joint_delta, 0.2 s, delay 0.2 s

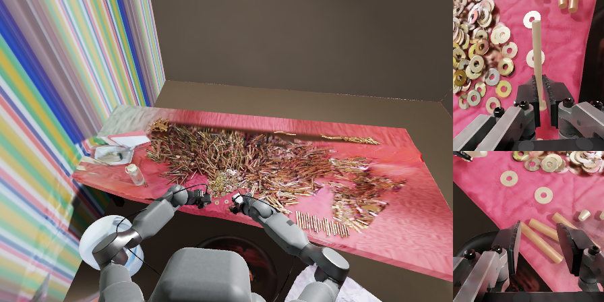R joints -12 56 -42 77 60 -38 0, 612 -35 56, 45 41 -80, 67 -74 0, 38. L joints 18 -59 26 -69 1 20 45, 629 92 47, 39 -43 -82, -92 -21 -32, 7. Camera -46 -31 1287, 65 4 -76, 10 -100 3

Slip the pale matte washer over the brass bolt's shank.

R534549455458524501520499 L606520404487405419404493
